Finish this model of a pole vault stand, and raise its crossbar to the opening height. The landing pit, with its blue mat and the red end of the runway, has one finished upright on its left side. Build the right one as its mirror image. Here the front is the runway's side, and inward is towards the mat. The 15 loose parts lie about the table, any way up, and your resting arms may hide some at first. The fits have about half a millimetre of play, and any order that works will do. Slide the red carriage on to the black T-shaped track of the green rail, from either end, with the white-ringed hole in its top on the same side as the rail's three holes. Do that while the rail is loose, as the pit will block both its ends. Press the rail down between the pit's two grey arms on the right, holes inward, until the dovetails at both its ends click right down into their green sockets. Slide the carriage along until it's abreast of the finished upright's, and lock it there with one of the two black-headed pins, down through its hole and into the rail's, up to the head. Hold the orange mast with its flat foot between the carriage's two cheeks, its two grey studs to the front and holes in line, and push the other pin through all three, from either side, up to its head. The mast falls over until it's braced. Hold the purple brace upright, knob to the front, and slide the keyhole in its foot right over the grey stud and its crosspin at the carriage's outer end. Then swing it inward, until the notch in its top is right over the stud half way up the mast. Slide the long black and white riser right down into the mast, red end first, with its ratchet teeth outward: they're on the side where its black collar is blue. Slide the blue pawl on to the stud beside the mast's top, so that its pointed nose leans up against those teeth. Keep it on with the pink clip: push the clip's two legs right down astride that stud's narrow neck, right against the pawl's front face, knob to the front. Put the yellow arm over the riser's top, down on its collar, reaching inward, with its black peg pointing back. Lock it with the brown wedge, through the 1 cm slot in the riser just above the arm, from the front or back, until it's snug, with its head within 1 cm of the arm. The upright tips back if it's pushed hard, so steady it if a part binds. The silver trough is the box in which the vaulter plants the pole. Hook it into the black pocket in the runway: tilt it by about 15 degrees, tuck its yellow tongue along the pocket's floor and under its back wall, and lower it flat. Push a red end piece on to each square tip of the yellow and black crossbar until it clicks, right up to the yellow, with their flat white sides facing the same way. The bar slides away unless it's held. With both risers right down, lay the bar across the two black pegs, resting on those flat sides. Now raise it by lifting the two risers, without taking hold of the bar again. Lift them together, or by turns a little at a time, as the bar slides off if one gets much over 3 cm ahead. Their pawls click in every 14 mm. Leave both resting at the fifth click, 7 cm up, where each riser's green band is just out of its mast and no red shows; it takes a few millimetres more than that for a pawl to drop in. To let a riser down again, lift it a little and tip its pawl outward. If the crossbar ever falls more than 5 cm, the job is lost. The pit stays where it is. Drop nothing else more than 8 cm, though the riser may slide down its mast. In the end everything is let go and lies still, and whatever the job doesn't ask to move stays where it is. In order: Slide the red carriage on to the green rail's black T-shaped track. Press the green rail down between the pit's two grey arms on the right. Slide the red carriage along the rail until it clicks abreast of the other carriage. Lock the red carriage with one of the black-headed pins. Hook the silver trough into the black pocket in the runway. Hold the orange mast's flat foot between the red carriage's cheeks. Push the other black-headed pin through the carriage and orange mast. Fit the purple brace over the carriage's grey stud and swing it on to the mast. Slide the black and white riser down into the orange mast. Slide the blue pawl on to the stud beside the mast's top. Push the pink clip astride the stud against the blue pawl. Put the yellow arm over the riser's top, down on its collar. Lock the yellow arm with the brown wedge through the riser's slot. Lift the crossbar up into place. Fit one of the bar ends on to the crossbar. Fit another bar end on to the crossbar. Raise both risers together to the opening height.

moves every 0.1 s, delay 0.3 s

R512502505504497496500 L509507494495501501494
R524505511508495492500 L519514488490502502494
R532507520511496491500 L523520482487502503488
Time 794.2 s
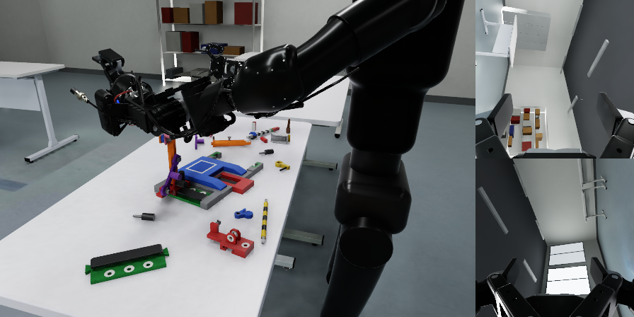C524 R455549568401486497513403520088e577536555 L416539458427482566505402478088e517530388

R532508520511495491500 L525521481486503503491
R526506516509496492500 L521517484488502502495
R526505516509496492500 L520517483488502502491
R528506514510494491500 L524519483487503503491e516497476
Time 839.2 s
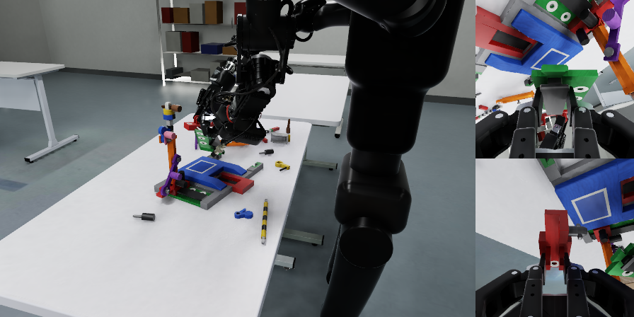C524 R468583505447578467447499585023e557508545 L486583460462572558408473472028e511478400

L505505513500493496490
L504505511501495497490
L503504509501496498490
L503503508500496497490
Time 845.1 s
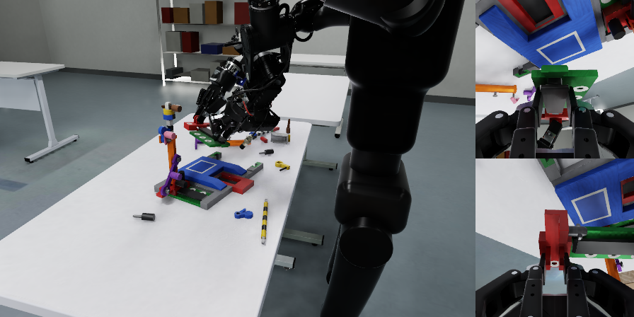C524 R468583505447578467447499585023e557508545 L487586477457575550415485449028e511482418

hold
R500500500500500500507
hold
hold
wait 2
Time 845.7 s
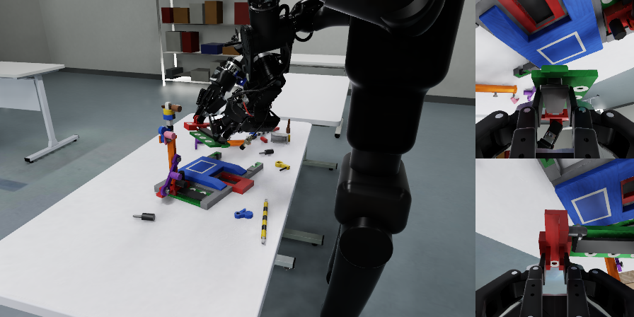C524 R468583505447578467447499585023e557508545 L487587477456575550415485449028e511482418

hold
hold
hold
hold
L499500499
L498500499
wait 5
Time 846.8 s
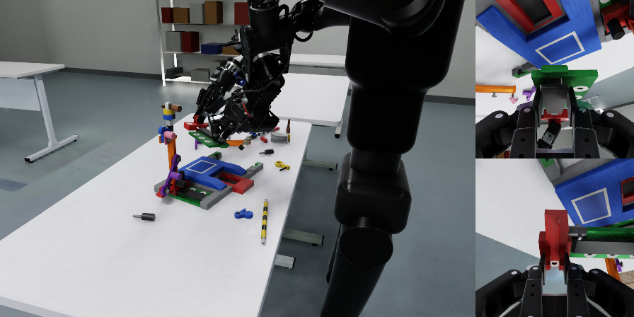C524 R468583505447578467447499585023e557508545 L486587477456575550415485449028e511482418

L499500499
L499500500
L499500501
L499500502
L499500503
L500500502
hold
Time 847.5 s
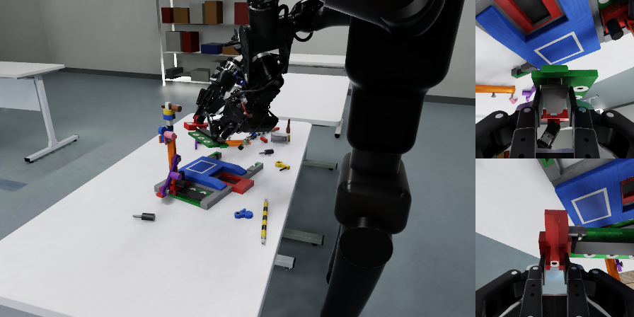C524 R468583505447578467447499585023e557508545 L485587477456575550415484449028e511482418

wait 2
L500500502
L499500503
L499500502
hold
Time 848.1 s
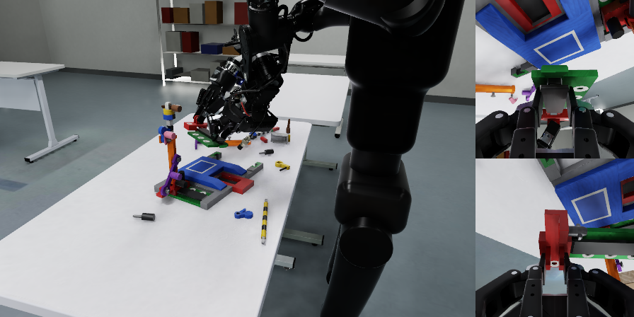C524 R468583505447578467447499585023e557508545 L485587477456575550415485449028e511482418

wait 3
L499499501
L499499502
L498499503
L498499503
L499499502
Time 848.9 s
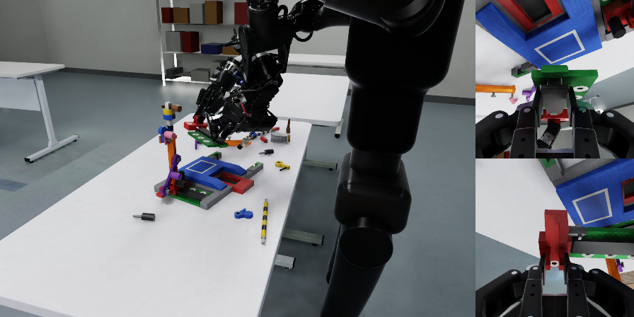C524 R468583505447578467447499585023e557508545 L485587478457575550415485449028e511482418

L499498501
L499498501
L499498501
L499498501
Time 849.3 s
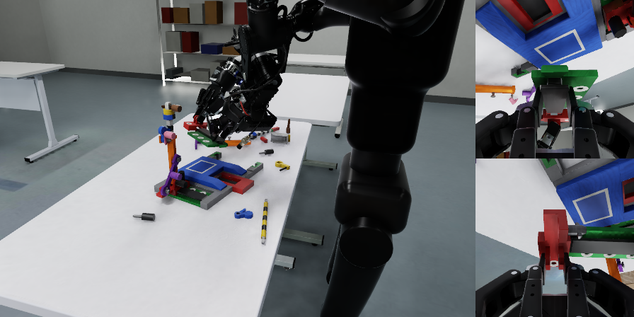C524 R468583505447578467447499585024e557508545 L485587478457575550415485449028e511482419

L499498501
L499498501
L500499500
L501499498
L502499496
R499500502 L503500494
R498500504 L502501496
R498500504 L500501497
R499500503 L501502497501500500490
L501502498502500501490
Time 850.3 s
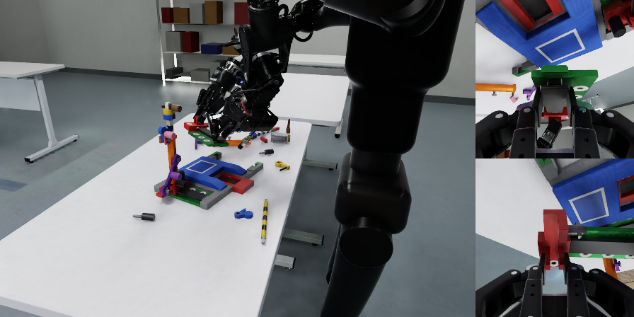C524 R468583504447578466447500585024e557508545 L486586478457574551415485449028e511482418

L502503498
L502504498501501501490
L502503498
L503503498e501500505
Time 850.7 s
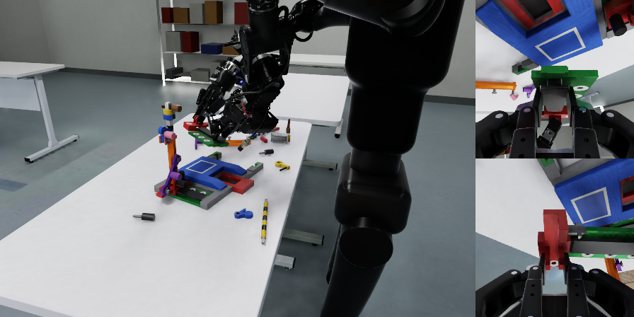C524 R468583504447578467447500585024e557508545 L486586478456573552415485449028e511483418

L502502498e501499505
L502502498
L502502498
L501502498
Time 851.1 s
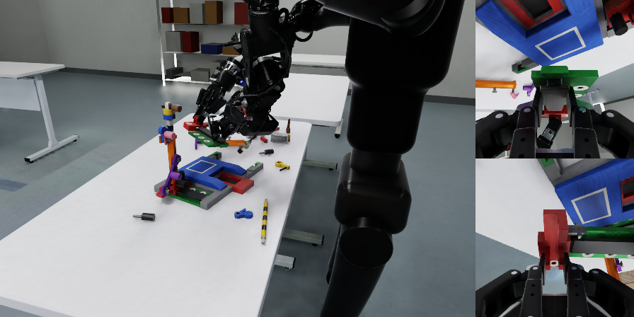C524 R468583504447578467447500585024e557508545 L486586478455572554415485450028e511483418

L500501498
hold
hold
hold
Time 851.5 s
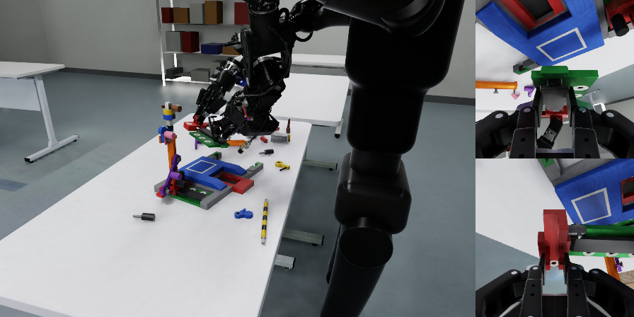C524 R468583505447578467447500585024e557508545 L486587477456572553415485450028e511483419

hold
L499500499
hold
hold
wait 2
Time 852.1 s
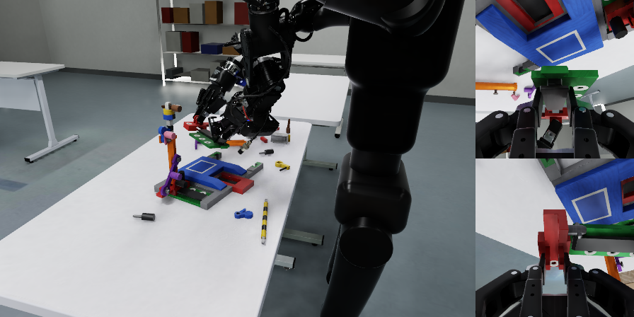C524 R468583505447578467447499585024e557508545 L486587477456572553415485450028e511483419

L499499500
hold
L498500501
L498500501
L499500501
L500501502
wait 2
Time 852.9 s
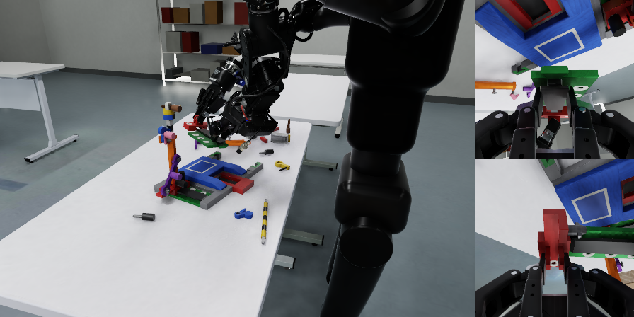C524 R468583505447578467447499585024e557508545 L485587477456572553415485450028e511483418

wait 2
L500500501
L499500502
L499500502
hold
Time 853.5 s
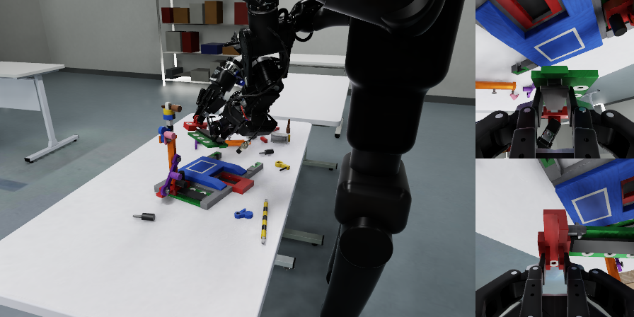C524 R468583505447578467447499585024e557508545 L485587478456572553415485450028e511483419

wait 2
L499500502
L498500503
L499499502
R501500498
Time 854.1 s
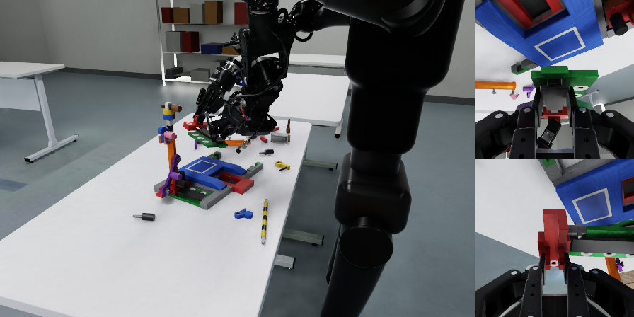C524 R468583505447578467447499585023e557508545 L485587478456572553415485450028e511483419

R501500498
R501500498
R501500498
R500500498
R500500498
R500500498
R500501498
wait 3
L500500499
L501500498
L502500497
L502500496
L501500497
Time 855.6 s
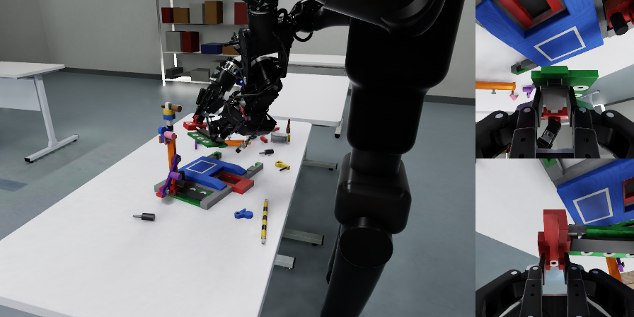C524 R468583505447578467447499585023e557508545 L485587478456572553415485450028e511483419

L500500498
R499499502 L501501498501500500490
R499499503 L502502498502500501490
R500499503 L502503498502500501490
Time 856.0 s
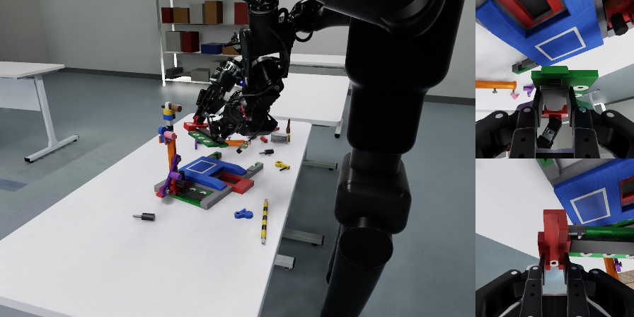C524 R468583504447578467446500584023e556508545 L485587478456572554415485450028e511483419

R500500503 L503504498502500501490
R499500502 L503504498
L502504497
L502503497
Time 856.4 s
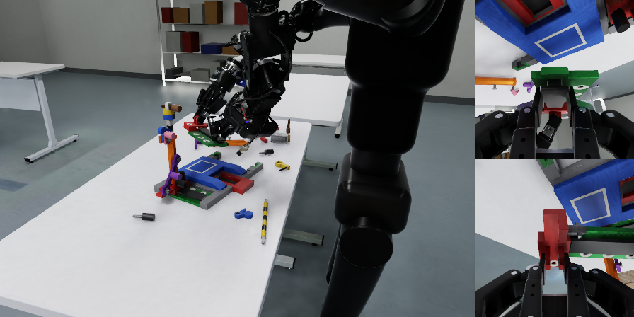C524 R468583504447578467447500585023e557508545 L485586478454568557415485449028e510484418

L502503497
L501503497
L501502498
hold
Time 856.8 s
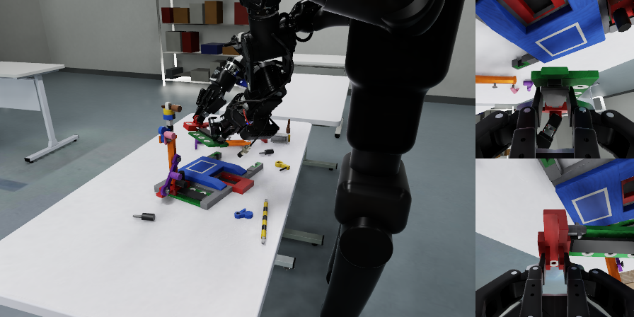C524 R468583505447578467447500585023e557508545 L486587478454568557415485449028e510485419

hold
L499502499
L498502498
L498501499
hold
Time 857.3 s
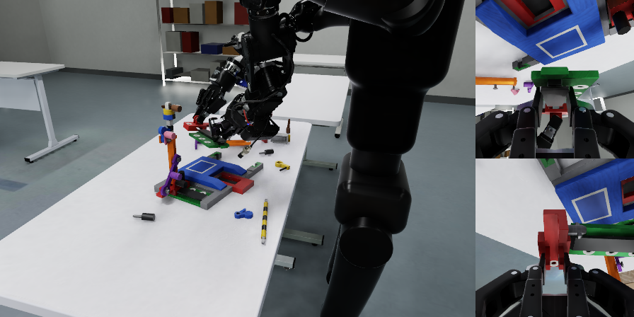C524 R468583505447578467447499585023e557508545 L486587477454569556415485449028e510485418

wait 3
L499499500
L499499501
L498499502
L498499502
hold
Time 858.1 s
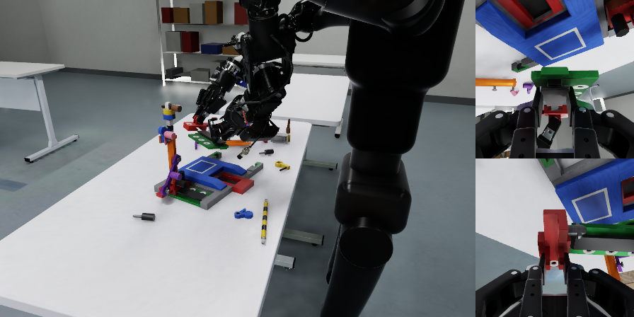C524 R468583505447578467447499585023e557508545 L486588477454569556415485450028e510485418

hold
hold
L500500502
L499500503
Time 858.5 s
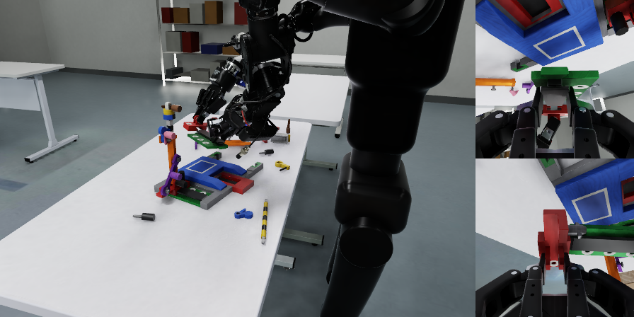C524 R468583505447578467447499585023e557508545 L485587477454569556415485449028e510485418

L500500502
hold
hold
hold
L500500502
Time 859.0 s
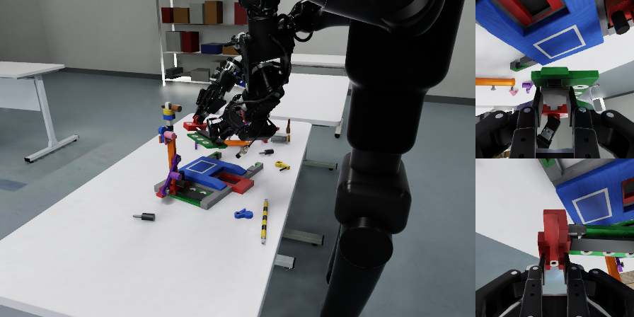C524 R468583505447578467447499585023e557508545 L485587478454569556415485449028e510486418

L499500503
L499500502
hold
hold
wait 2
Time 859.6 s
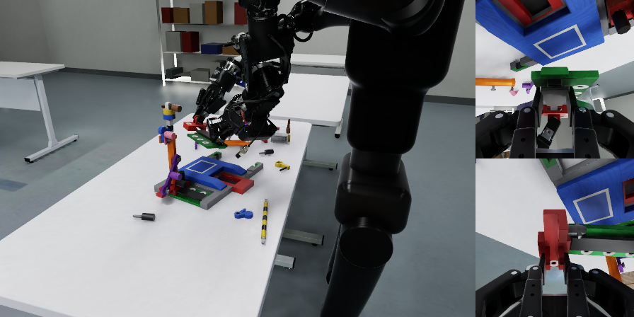C524 R468583505447578468447499585023e557508545 L485588478454569556415485449028e510486419

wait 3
L500499500
L501499498
L502499497
L502499496
L501499497
L500500497
L500500498
L500500498501500501490
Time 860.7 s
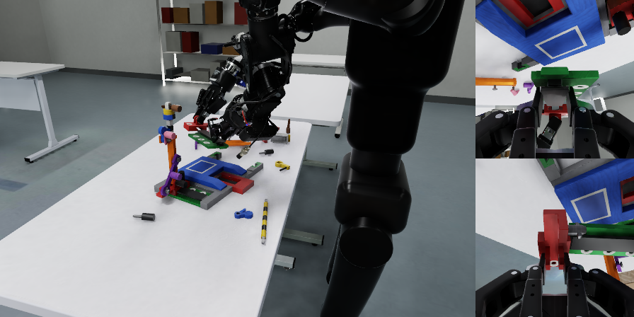C524 R468583504447578467447500585023e557508545 L485587478455569557415485450028e510486418

L501500498502500502490
L502501498502500501490
L503502499502501501490
L502502499502501501490e501503507
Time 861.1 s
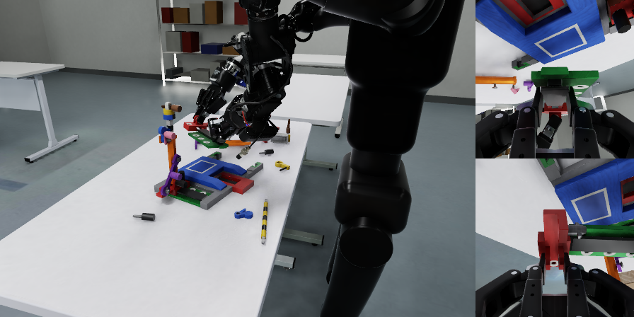C524 R468583504447578467447500585023e557508545 L485587478453567558415485449028e510486418

L502502499e501501507
hold
hold
hold
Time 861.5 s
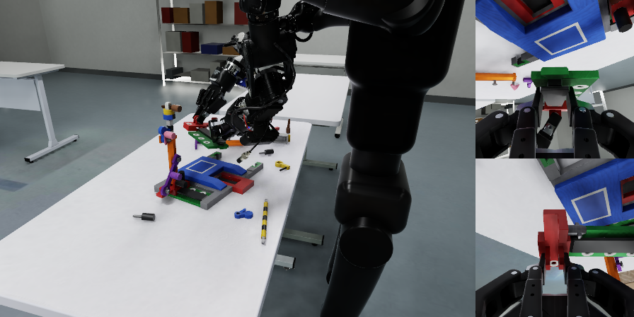C524 R468583504447578467447500585023e557508545 L486587478453565560415485450028e510487419

L499500498
L497499497
L498499498
hold
hold
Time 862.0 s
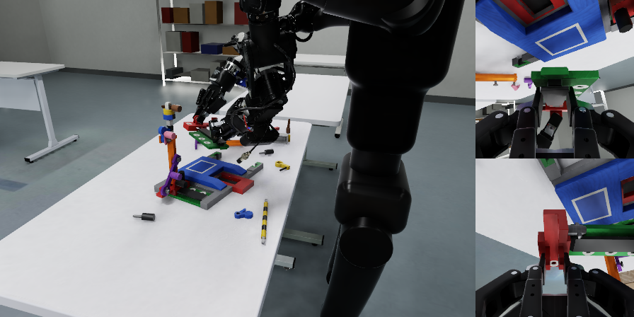C524 R468583504447578467447500585023e557508545 L486587477453565560415485450028e510487420

hold
hold
L499500499
L498500500
L498500502
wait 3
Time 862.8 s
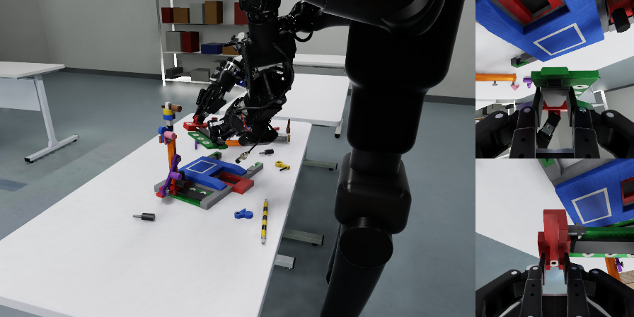C524 R468583505447578467447499585023e557508545 L485587477453565560415485450028e510487419

hold
L500500501
L499500502
L499500502
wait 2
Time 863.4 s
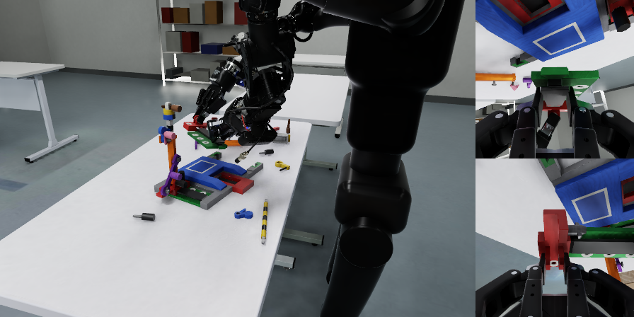C524 R468583505447578467447499585023e557508545 L485587478453565560415485450028e510487419

hold
L499500501
L499500502
L499500502
hold
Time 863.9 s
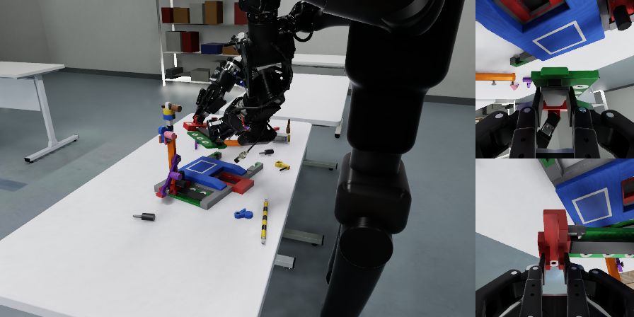C524 R468583505447578467447499585023e557508545 L484587478453565560415485450028e510487419

hold
hold
L499500501
L498500502
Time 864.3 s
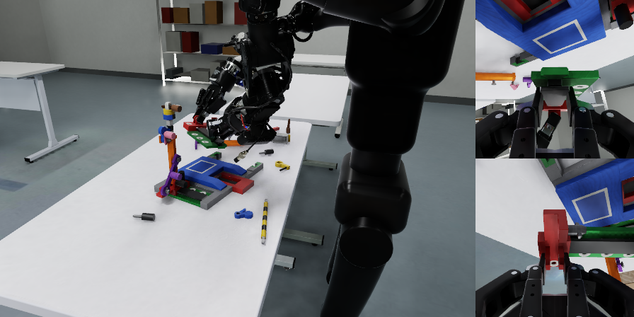C524 R468583505447578467447499585023e557508545 L484587479453565560415485450028e510487420

L498500501
hold
hold
hold
L499499500
L500499501
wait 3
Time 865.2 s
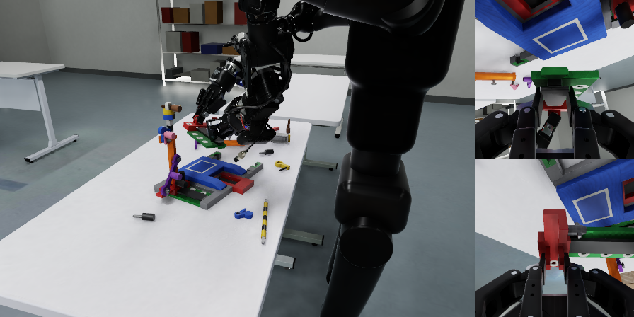C524 R468583505447578467447499585023e557508545 L484587479454565560415485450028e510487420

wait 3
L501499498
L502499496
L503500495
L503500495
R499500503 L504500495
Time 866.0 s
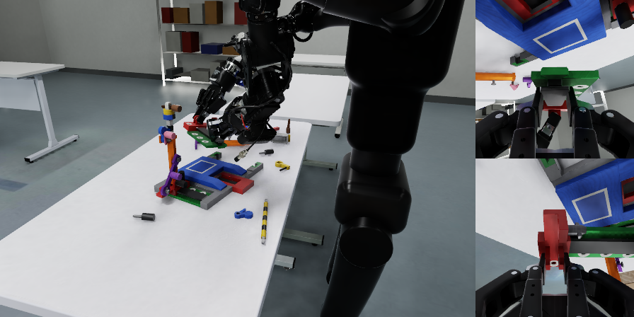C524 R468583504447578467447500585023e557508545 L485587478453565560415485450028e510487420

R499500503 L504501494
R500500502 L502501496
L501501498
L502502500501500500490
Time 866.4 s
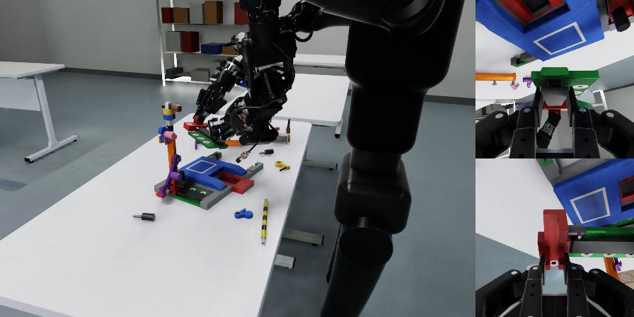C524 R468583504447578467447500585023e557508545 L486587477453564560415485450028e510487419

L504503501501500501490
L504503500
L503502500
L502501499
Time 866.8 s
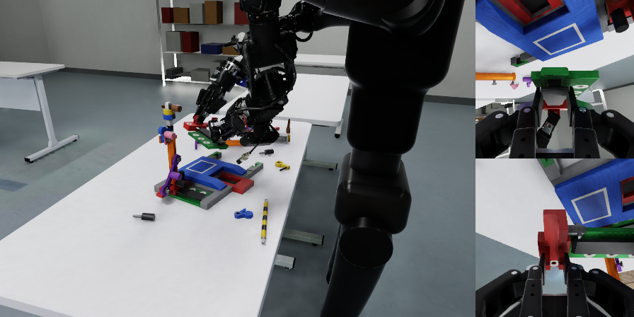C524 R468583504447578467447499585023e557508545 L486587477452563561415484449028e510487419

L502501499
L502501499
L502501500
hold
R500500500500500500490
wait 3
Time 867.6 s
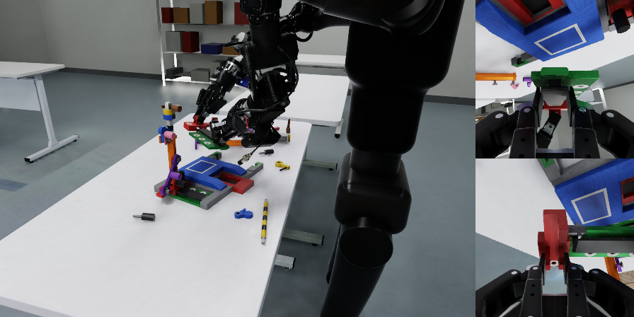C524 R468583504447578467447499585023e557508545 L486587477452563561415484449028e510488420

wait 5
L500499500
L500498501
L499498501
L499498500
hold
hold
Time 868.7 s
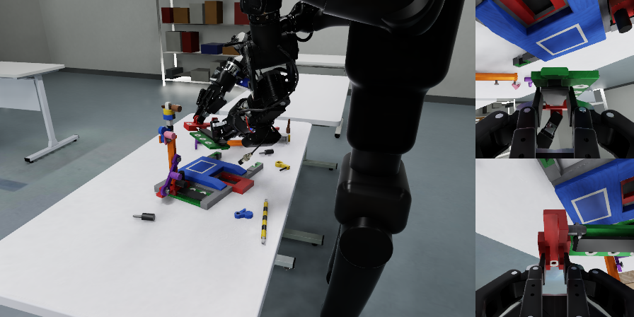C524 R468583505447578467447499585023e557508545 L487587477453564561415485450028e510487420

L498499500
L498499500
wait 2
L498500501
L497500502
L499500502
hold
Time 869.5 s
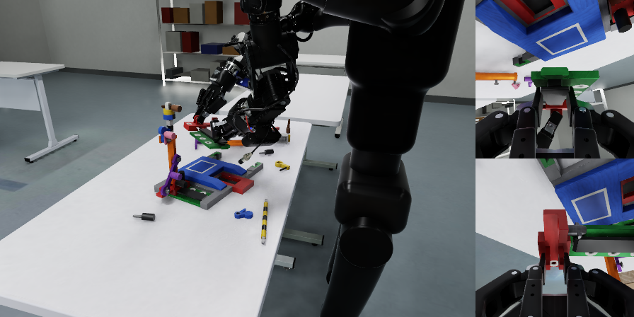C524 R468583504447578467447499585023e557508545 L486587477452564561415484450028e510487420

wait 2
L500501502
L499501503
L499501502
hold
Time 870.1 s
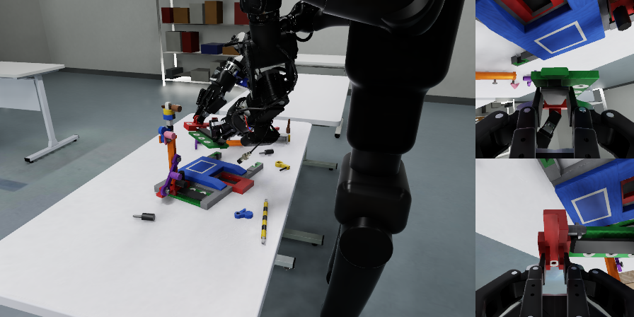C524 R468583505447578467447499585023e557508545 L486587478452563561415484449028e510487420

hold
hold
L500501501
L499501502
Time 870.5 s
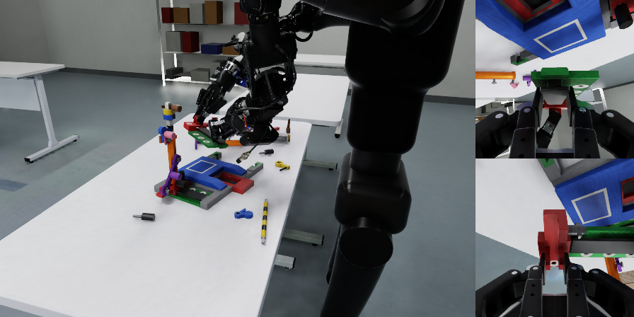C524 R468583505447578467447499585023e557508545 L485587478452563561415484450028e510487420

hold
hold
hold
hold
L500500502
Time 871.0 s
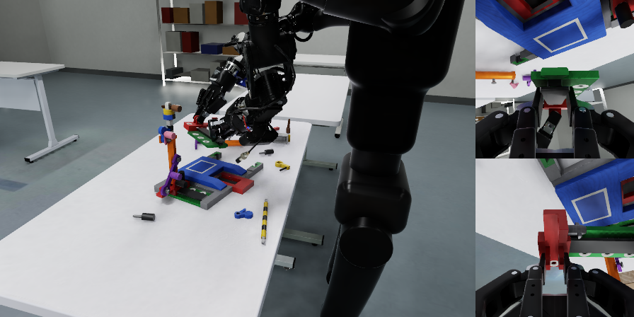C524 R468583505447578467447499585023e557508545 L485587479452563561415484450028e510487420

L499500503
L499500502
hold
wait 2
L499500501
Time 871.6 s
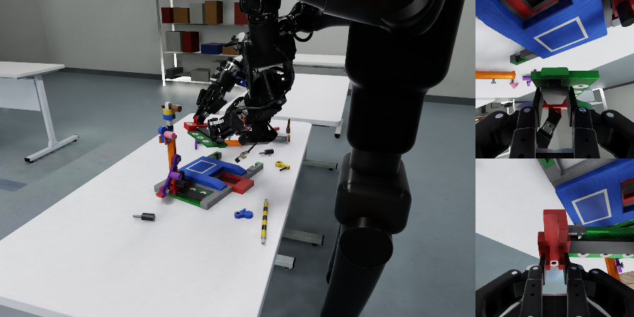C524 R468584505447578467447499585023e557508545 L485587479452563561415484450028e510488421

L499499503
L499499502
hold
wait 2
L499499502
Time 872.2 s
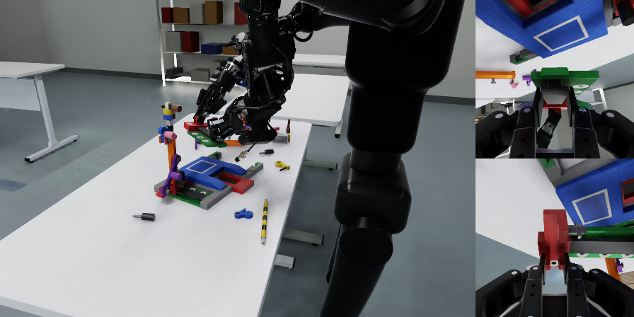C524 R468584505447578467447499585023e557508545 L484587480452564561415484450028e510487421

L498498503
L498498503
L499499502
hold
hold
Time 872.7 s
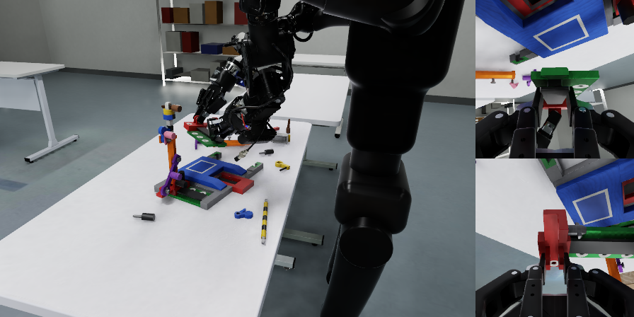C524 R468583505447578468447499585023e557508545 L484587480453564561415484450028e510487421

hold
hold
L499499501
L498499502
L498499502
L499499501
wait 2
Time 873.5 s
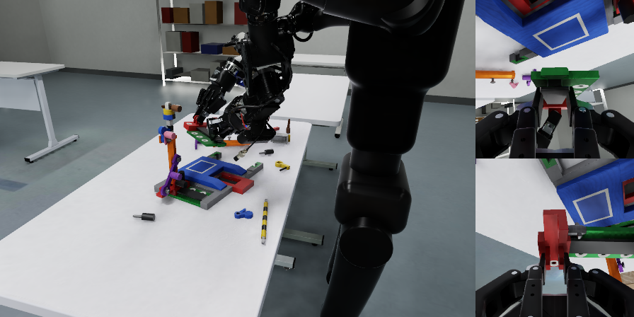C524 R468583505446578468447499585023e557508545 L484587481453564561415484450028e510487421

hold
L499499501
L498499502
L498499502
L498499501
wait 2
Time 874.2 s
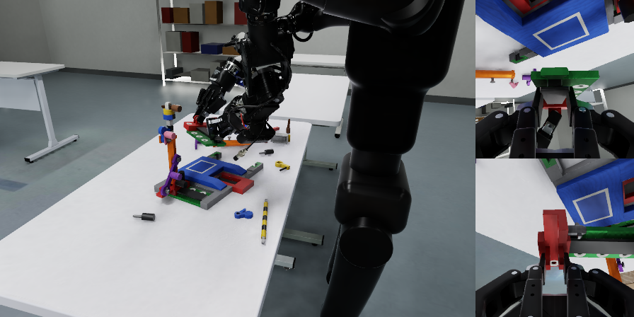C524 R468583505446578468447499585023e557508545 L484587481453564561415485450028e510487421

hold
hold
L499499500499499502490
L500499500498499503490
L500500500
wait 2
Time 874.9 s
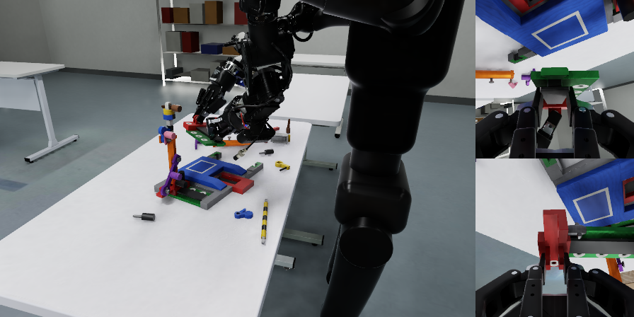C524 R468583505446578467447499585023e557508545 L483587481451564559416482449028e510487422

hold
L500501499501501500490
L500501498
L500502498502500500490
L500502498
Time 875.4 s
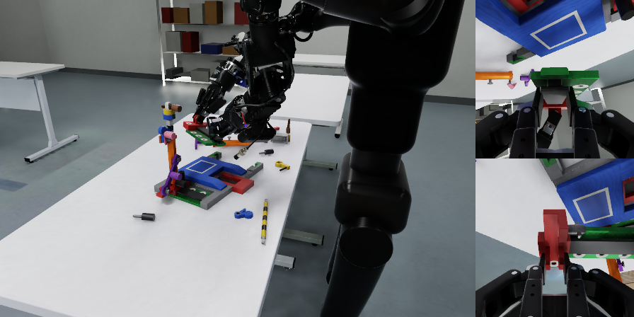C524 R468583505446578467447499585023e557508545 L483587481451563560416482449028e510488422

L500502497
L500502497501500500490
L500502497
L499502497501500501490
